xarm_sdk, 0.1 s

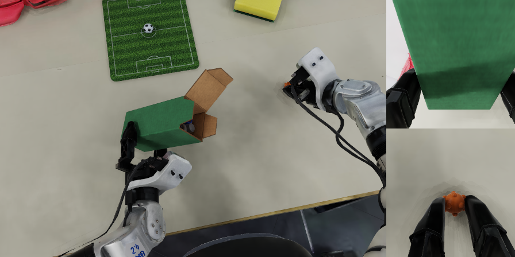R 394 -241 17, 61 36 -71, 50 -87 -1, 21. L 327 70 68, 97 -15 -17, -23 -57 -79, 64. Camera 103 28 672, 34 -7 -94, -20 -98 0
right.set_servo_cartesian([393.5, -241.0, 16.7, -179.5, -44.6, 29.7])
right.set_gripper_position(215)
left.set_servo_cartesian([327.2, 70.4, 67.9, -102.2, -36.3, -91.4])
left.set_gripper_position(665)

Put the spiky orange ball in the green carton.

right.set_servo_cartesian([382.4, -218.9, 64.1, -177.6, -46.7, 33.6])
right.set_gripper_position(0)
left.set_servo_cartesian([327.2, 70.4, 67.7, -102.3, -36.2, -91.4])
left.set_gripper_position(237)
